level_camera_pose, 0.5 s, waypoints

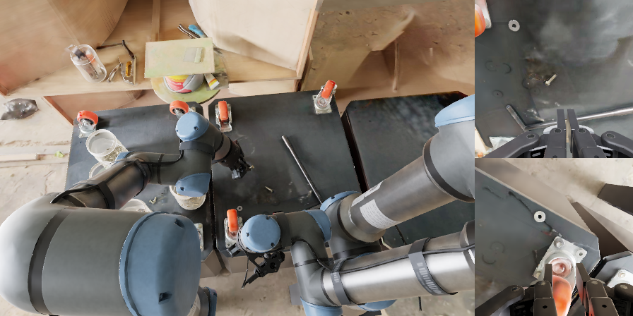R 8 947 170, -10 99 12, -81 -1 -58, 25. L 12 902 393, 43 90 3, -11 2 99, 4. Camera 1074, -2 90 43, 100 2 0
R502737293490599512419499442025 L503725348543590503489502599004

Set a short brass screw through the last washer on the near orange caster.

R505727317460591491412459476024 L503724347544590504491500600000
